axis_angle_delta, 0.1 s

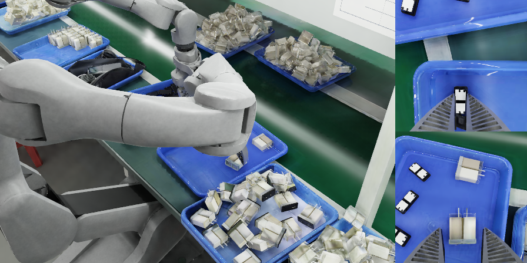R 559 -154 45, 35 3 -94, 17 -99 3, 61. L 631 121 19, 8 -2 -100, -97 22 -8, 15. Camera -121 -813 910, 49 59 -64, 77 -64 -1

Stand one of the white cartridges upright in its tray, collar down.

right position: 0.6 0.1 -0.4; rotation: 0.04 -1.00 0.02 0.9; gripper: 6.1
left position: 0.0 0.0 0.0; rotation: -0.13 0.44 -0.89 0.1; gripper: 0.6
